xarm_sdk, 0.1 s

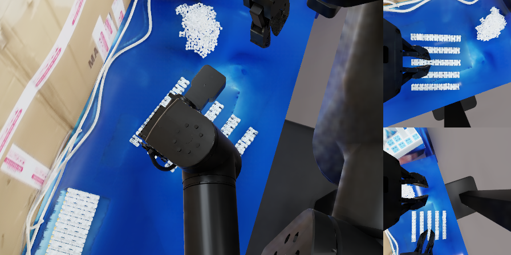R 127 -213 151, -17 5 -98, 32 95 0, 25. L 222 8 16, -6 -16 -98, -95 32 0, 16. Camera 131 246 987, 9 -27 -96, -95 -32 0
right.set_servo_cartesian([126.8, -212.5, 150.8, -179.9, -10.2, 161.3])
right.set_gripper_position(224)
left.set_servo_cartesian([221.9, 8.4, 16.3, 179.8, -10.0, -108.8])
left.set_gripper_position(141)

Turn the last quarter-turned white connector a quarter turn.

right.set_servo_cartesian([126.8, -212.7, 150.7, -179.9, -10.2, 161.3])
right.set_gripper_position(226)
left.set_servo_cartesian([222.8, 7.5, 28.2, 179.8, -9.8, -108.9])
left.set_gripper_position(100)
